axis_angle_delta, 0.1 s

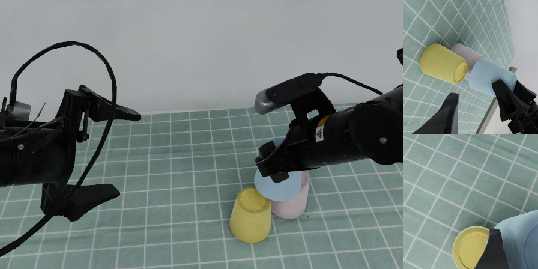R 357 -104 169, 49 27 -83, 48 -88 0, 60. L 298 120 253, 48 -67 -57, 49 -34 81, 100. Camera 29 6 575, 68 2 -74, -1 -100 -3

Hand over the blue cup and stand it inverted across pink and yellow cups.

right position: 0.1 0.1 -1.5; rotation: 0.61 -0.50 -0.62 0.6; gripper: 5.4
left position: 0.0 0.0 0.0; rotation: -0.22 -0.98 -0.01 0.1; gripper: 10.0
